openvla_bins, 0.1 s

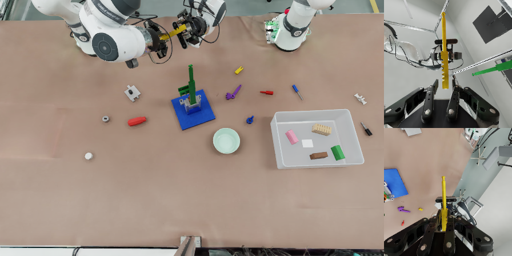R -105 -343 866, 33 -41 85, -41 -88 -26, 18. L -34 -370 846, -32 41 -85, 41 88 26, 40. Camera 1022, -4 -35 -94

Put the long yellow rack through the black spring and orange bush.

128 128 128 128 128 128 0 128 128 129 128 128 128 119
